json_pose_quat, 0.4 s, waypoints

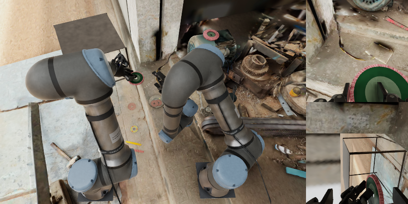R 542 -6 196, 80 56 -21, -17 -12 -98, 87. L 612 122 148, 37 -60 -71, -85 -52 0, 45. Camera -127 15 1051, 51 -1 -86, -2 -100 0
{"right": {"position": [0.542, -0.006, 0.196], "rotation": [0.556, -0.691, 0.359, -0.291], "gripper": 0.087}, "left": {"position": [0.612, 0.122, 0.148], "rotation": [0.188, 0.807, -0.451, 0.331], "gripper": 0.045}}

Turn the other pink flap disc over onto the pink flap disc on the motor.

{"right": {"position": [0.542, -0.005, 0.196], "rotation": [0.557, -0.690, 0.359, -0.291]}, "left": {"position": [0.642, 0.067, 0.184], "rotation": [0.194, 0.800, -0.461, 0.331], "gripper": 0.028}}
